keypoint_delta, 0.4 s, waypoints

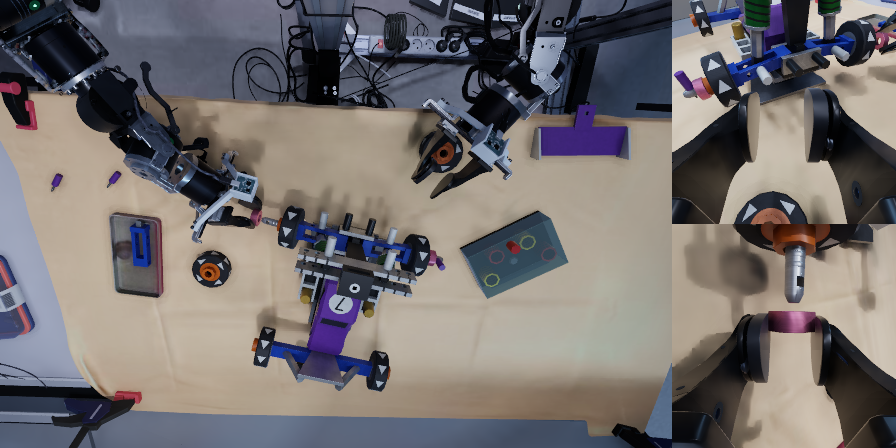R -161 611 -206, 51 55 -66, -24 -65 -72, 27. L 126 547 -132, -62 4 -78, -78 1 62, 29. Camera 679, -2 94 -34, 100 2 0

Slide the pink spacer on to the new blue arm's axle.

R512496497494481478507516518 L500500500497501503504500497
